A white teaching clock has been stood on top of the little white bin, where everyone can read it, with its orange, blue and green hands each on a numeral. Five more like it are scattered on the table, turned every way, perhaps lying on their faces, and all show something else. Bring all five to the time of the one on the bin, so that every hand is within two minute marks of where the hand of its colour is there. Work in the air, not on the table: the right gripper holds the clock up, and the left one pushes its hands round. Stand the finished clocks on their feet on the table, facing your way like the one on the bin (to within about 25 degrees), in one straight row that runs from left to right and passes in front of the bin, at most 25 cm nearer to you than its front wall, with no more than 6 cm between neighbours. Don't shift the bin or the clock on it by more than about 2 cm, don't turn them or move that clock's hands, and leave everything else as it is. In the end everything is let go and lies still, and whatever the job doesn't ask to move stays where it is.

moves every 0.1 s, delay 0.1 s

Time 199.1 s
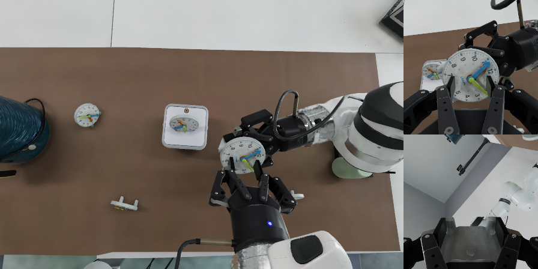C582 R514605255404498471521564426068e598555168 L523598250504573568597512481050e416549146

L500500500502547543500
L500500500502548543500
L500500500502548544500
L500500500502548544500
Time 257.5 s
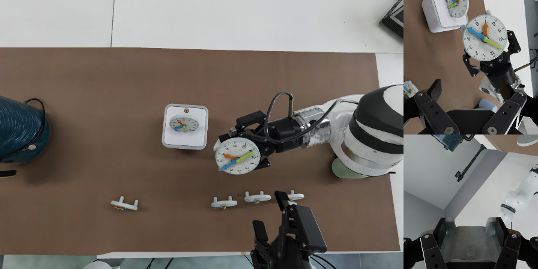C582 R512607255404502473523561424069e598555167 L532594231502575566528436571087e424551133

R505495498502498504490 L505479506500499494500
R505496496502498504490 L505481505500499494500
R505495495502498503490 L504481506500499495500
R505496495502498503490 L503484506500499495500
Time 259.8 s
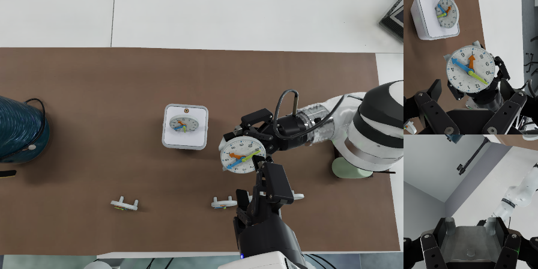C582 R514605255404498471521564426069e599555169 L523594247503574567522434572087e420549139

L502518516499503500500
L506513510498503498500e495500519
L506510506497503497500e497500512
L504504504498502498500
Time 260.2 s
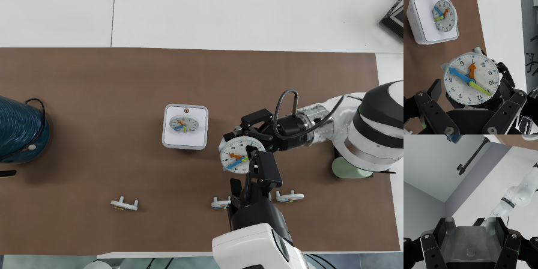C582 R514606255404498471521564426069e599555169 L522598251502574567525434571087e418549143

L504501502
L505501500
L504501501e500500501
L502501502e500500500
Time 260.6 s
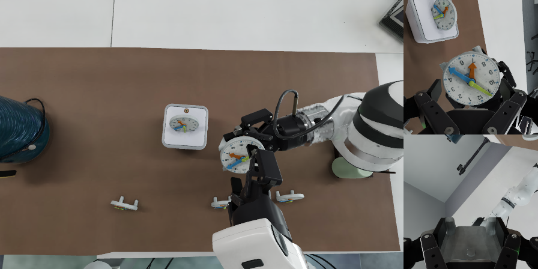C582 R514606255404498471521564426069e599555169 L523599251503574567525434571087e418550145

L501500503
hold
L502500498
L502500497
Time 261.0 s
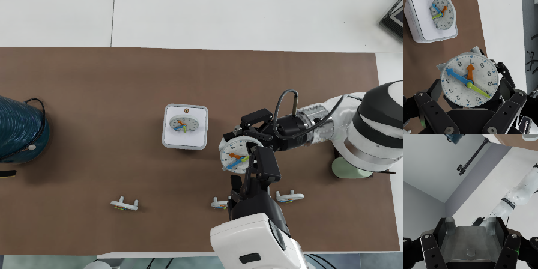C582 R514606256404498471521564426069e599555169 L523599252504574567524434571087e418550145

L501500497
L501500498
hold
hold
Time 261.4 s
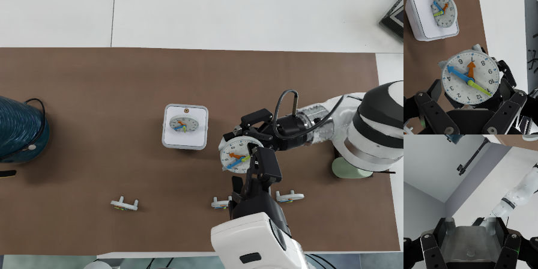C582 R514606256404498471521564426069e599555169 L524599252505575566524435572087e418550145

hold
L499500500501500500461
L499501500501499500461
L499501501502514513461
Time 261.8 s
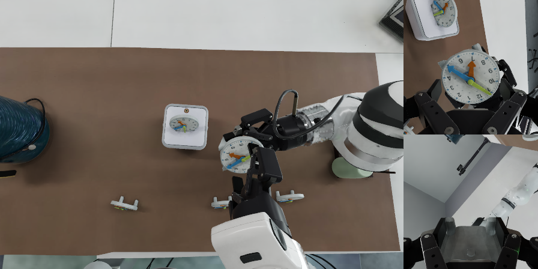C582 R514606256404498471521564426069e599555169 L524599252506575566525435572080e418550145

L498501501503529527476
L498501501504540537491
L498501502504544541500
L498502501504546543500
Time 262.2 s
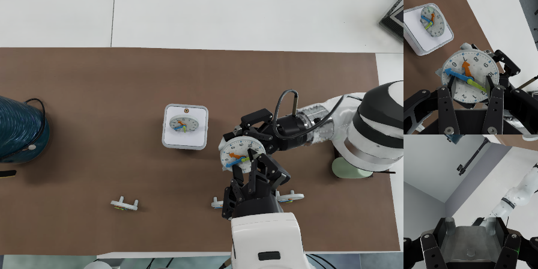C582 R514606256404498471521564426069e599555169 L524599251506575566560445558048e418550145

L498502502504547543500e497500504
L498502502504548544500
L498503503504548544500
L498503502504548543500
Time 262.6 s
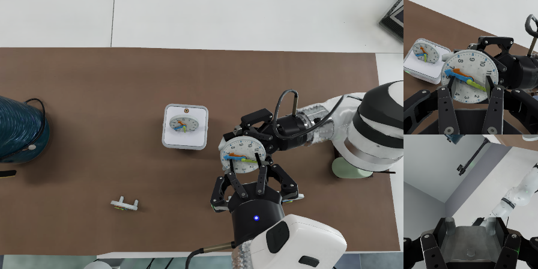C582 R514606256404498471521564426069e599555169 L523598252505575566597480515048e418550145

L499503501504547543500
L499504501503547543500e497500505
L499504500503547543500
L499505501503548544500
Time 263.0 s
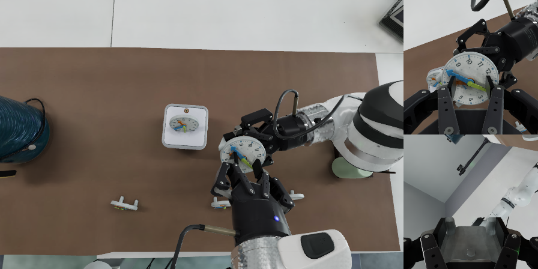C582 R514606256404498471521564426069e599555169 L523598252505574567590525465048e418549145

L498505501503548544500
L498505501503547544500
L498505501503547544500
L498506500503547544500
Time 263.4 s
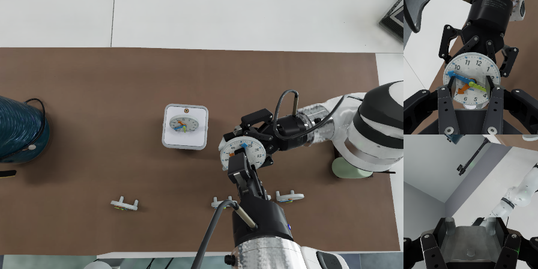C582 R514606255404498471521564426069e599555169 L524598252506574567549556434048e418549145

L499505501503547544500
L498505501503540537500
L498505501502533531500
L498505502501520519500e497500507
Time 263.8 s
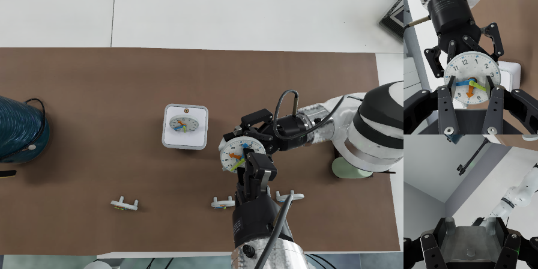C582 R514606255404498471521564426069e599555169 L524598252506574567479567428048e418549145

L499505501501510510500
L499505501500504505538
L499506501500502503538
L499506502500501502537
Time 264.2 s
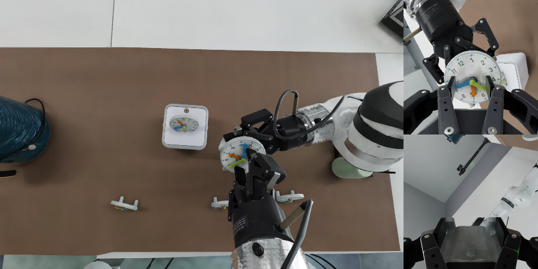C582 R514606255404498471521564426069e599555169 L524597252506574567463564433054e418549145

L499506503500501502525
L499506503500500501513
L500505502
L501504501
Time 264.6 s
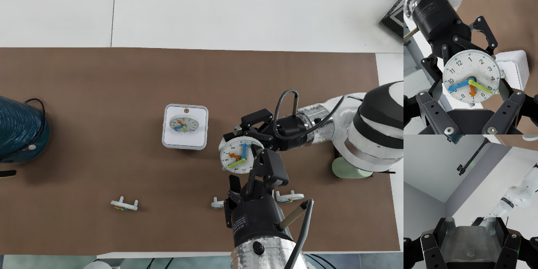C582 R514606255404498471521564426069e599555169 L523598252505574567461563433085e417549146

hold
hold
L500498499
L500497499
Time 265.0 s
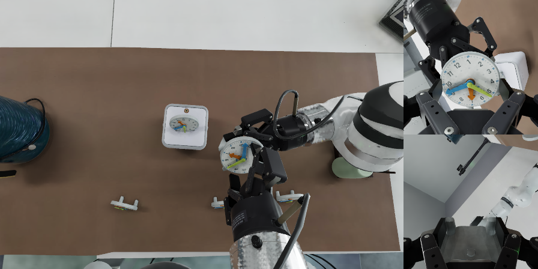C582 R514606255404498471521564426069e599555169 L523600252505575566461563432085e417550148

L499497499
L499498500502516515500
L499498501503533530500
L498498501503546542500
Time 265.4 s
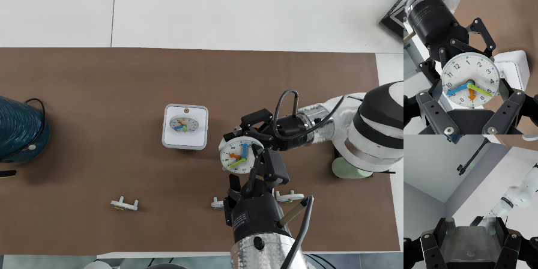C582 R514606255404498471521564426069e599555169 L524599252505574567453561436085e417550148

L498498501503552547500
L499498501504554549500
L499498501504555549500
L499498501503538535500
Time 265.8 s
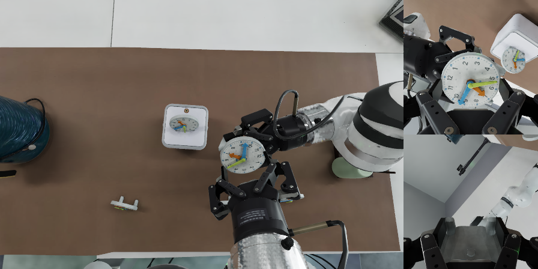C582 R514606255404498471521564426069e599555169 L524600252505574567407528476085e417550148

L499498501502522520500
L499498500501510509482
L500499500500505505482
L499499500500503503482
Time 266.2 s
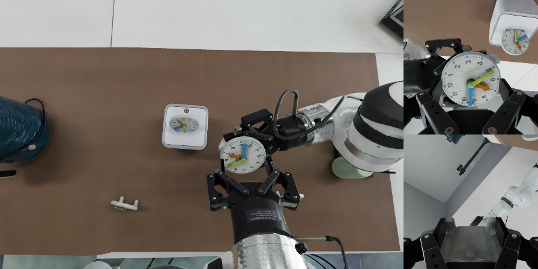C582 R514606255404498471521564426069e599555169 L524600252505574567400508500085e417550148

L500499500500503502500e500500498
hold
hold
hold
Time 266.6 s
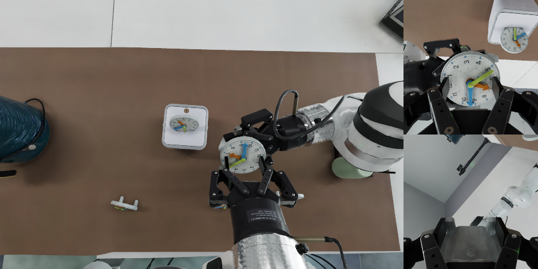C582 R514606255404498471521564426069e599555169 L523600252505574567400504502067e417550148

hold
hold
hold
hold
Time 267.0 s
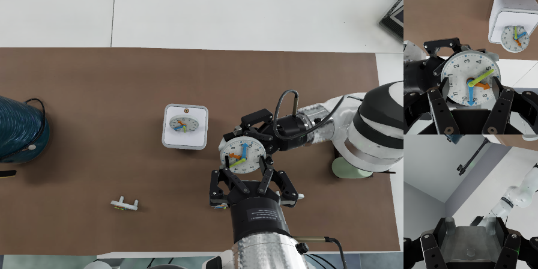C582 R514606255404498471521564426069e599555169 L524599253506574567400505503067e417550148

hold
hold
L498499499
L498498500
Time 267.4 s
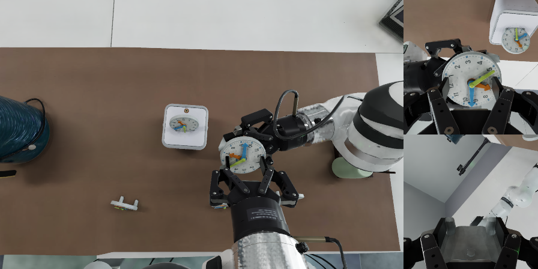C582 R514606255404498471521564426069e599555169 L524600252506575566400506503067e417550148

L498498500
L498498500
L498498500
L498499500
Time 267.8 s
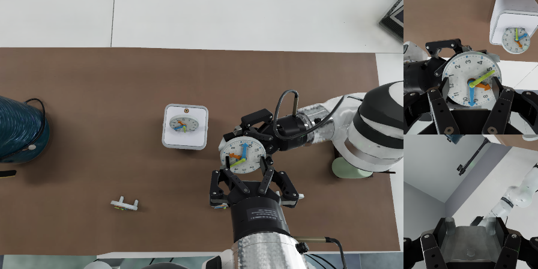C582 R514606255404498471521564426069e599555169 L524599252506575566400506503067e417550147

hold
hold
L499502500
L499502500
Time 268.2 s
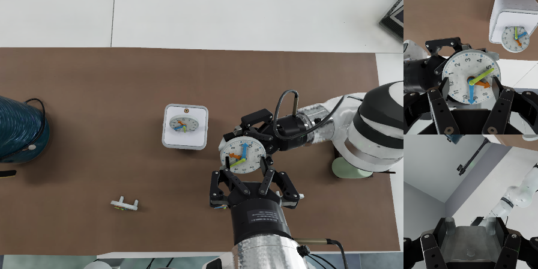C582 R514606255404498471521564426069e599555169 L524599252506574567400505503067e417549147

L499502500
L499502500
L499502500
L499502500
hold
L500500500499485487500
L500499500499470474500
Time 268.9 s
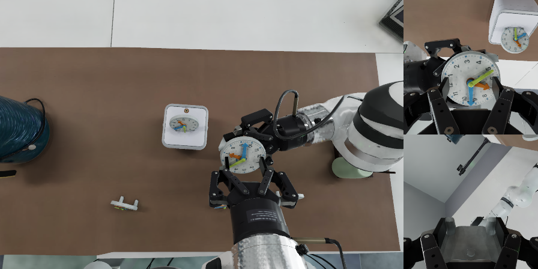C582 R514606255404498471521564426069e599555169 L524599252506574567400506502067e417549147

L500499500498458463500
L500499500498453459500
L500499499498452457500
L501499499497451456500
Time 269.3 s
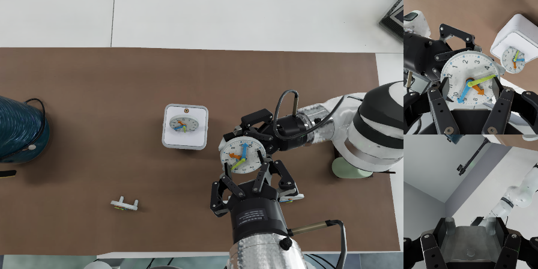C582 R514606255404498471521564426069e599555169 L523599252505574567412535468067e417549147

L501499499497451456500
L501499500498451456500
L501499499498451456500
L501499499498451455500
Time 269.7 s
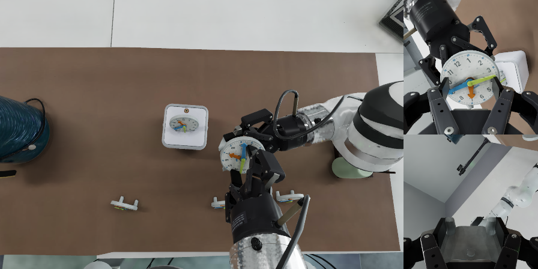C582 R514606255404498471521564426069e599555169 L523599252505574567469565430067e417549147

L501499500498458462500
L501499500499466469500e500500500
L502499500500479480500
L502499500500488489500
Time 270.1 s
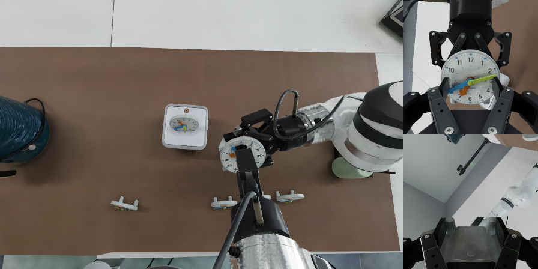C582 R514606255404498471521564426069e599555169 L523599252504574567525564427067e417549146

L502499499500494494520
L503499499500497497520
L503499499501498498520
L503499498501499498508
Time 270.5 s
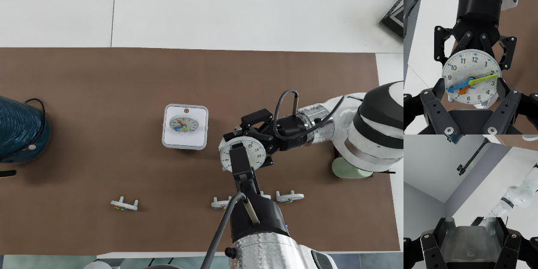C582 R514606255404498471521564426069e599555169 L522599252504574567533562429083e417549146

L503499499
hold
hold
hold
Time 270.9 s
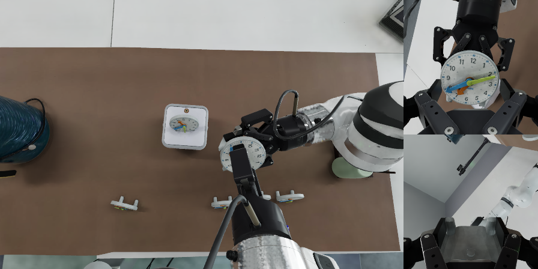C582 R514606255404498471521564426069e599555169 L523599252505574567535561429087e417549146

hold
hold
hold
L499498498499483485500
L499495496498465469500
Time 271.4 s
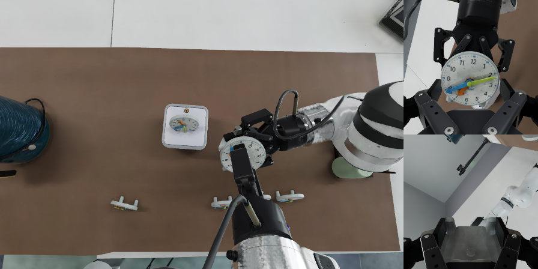C582 R514606255404498471521564426069e599555169 L523599252505574567535561429087e417549146

L499495496497452458500
L498497496497446452500
L498498497496446452489
L498500498496460464489
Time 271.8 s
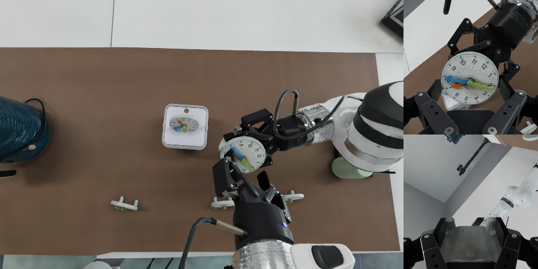C582 R514606255404498471521564426069e599555169 L524598251505573568585533458087e417549145

L498502498496460463489
L498502499496472474500
L498502499497483484500e501500498
L499502498498493493474
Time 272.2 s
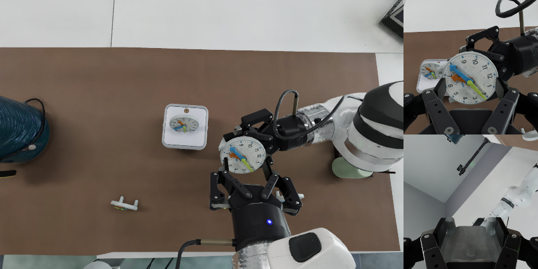C582 R514606255404498471521564426069e599555169 L523597251505573568600500493076e418549144

L500502497498497497474
L500502497498499498474
L500502497498499499489
L500502497
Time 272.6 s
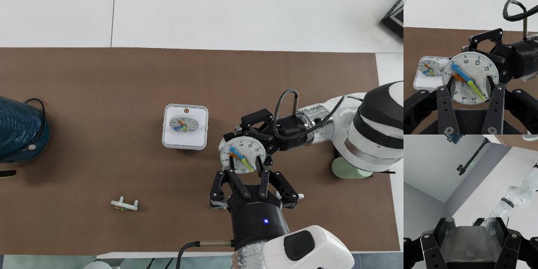C582 R514606255404498471521564426069e599555169 L523598251505573568600496498050e418549144

L500501498
L500501498
hold
hold
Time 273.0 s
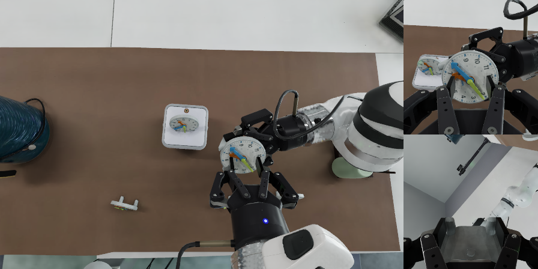C582 R514606255404498471521564426069e599555169 L523598251505574567600495498050e418549144

hold
hold
hold
hold
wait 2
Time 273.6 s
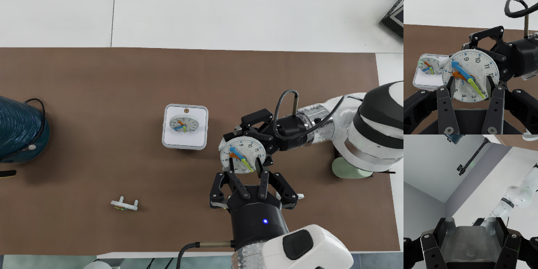C582 R514606255404498471521564426069e599555169 L523598251505574567600495498050e418549144

L500499500501515514500
L500499500501530527500
L500499501502541537500
L500498502502546541500
L500498502502548543500
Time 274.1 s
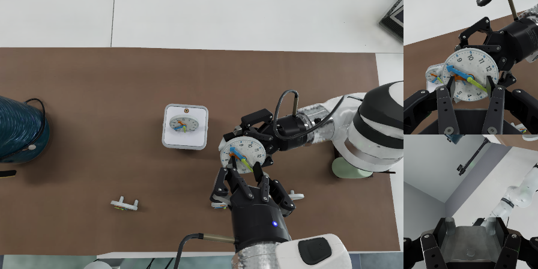C582 R514606255404498471521564426069e599555169 L523598250504574567593522470050e418549143

L500499502502549544500
L501499502502549544500
L501499502502549544500
L502499503502550544500
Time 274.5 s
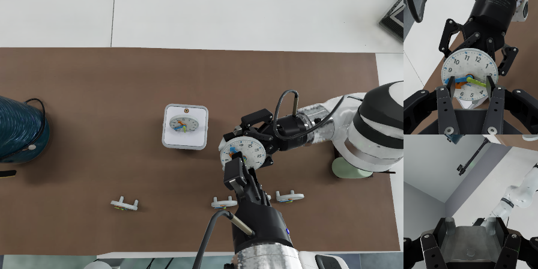C582 R514606255404498471521564426069e599555169 L523598250504574567549557434050e418549143

L502499503502550544500
L502499504502550544500
L502499504502550543500
L502499504502550543500
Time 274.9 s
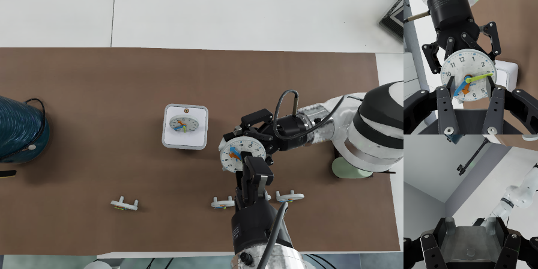C582 R514606255404498471521564426069e599555169 L523598250504574567481567428050e418549143

L502499503502550543500
L503499503502542537500
L503500502501535530500
L503500503501522519500
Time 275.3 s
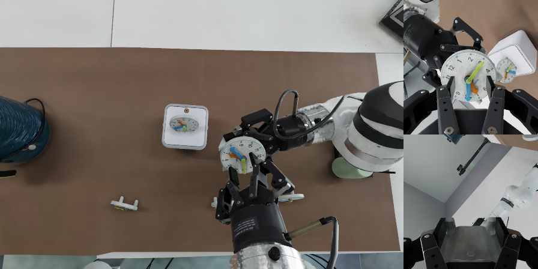C582 R514606255404498471521564426069e599555169 L523598250504574567426548452050e417549143

L502499503500513510500
L502499504500506505500
L502499504500504502500
L502499504500503501515
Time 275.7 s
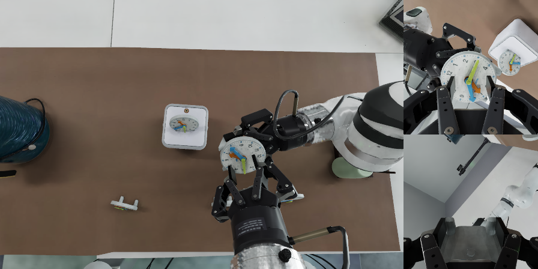C582 R514606255404498471521564426069e599555169 L523598250504574567416539462050e417549143

L502499504500503501515
L502499504500502500515
L503499504
L504500503
